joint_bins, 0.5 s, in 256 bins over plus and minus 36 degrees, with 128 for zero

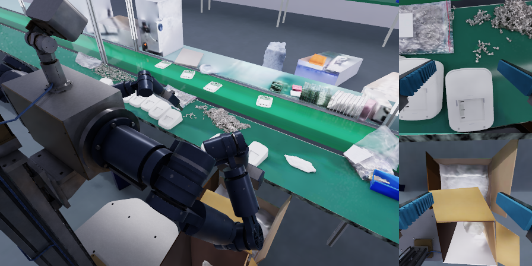R joints 121 -68 60 132 35 -128 -130, 313 -421 112, 30 2 -95, 0 -100 -2, 92. L joints -124 -106 137 -74 9 82 -43, 614 153 84, 57 -8 -82, -13 -99 1, 92. Camera -248 -624 856, 62 44 -65, 58 -82 0

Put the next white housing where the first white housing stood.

128 128 128 128 128 128 128 254 127 134 126 104 123 148 134 255
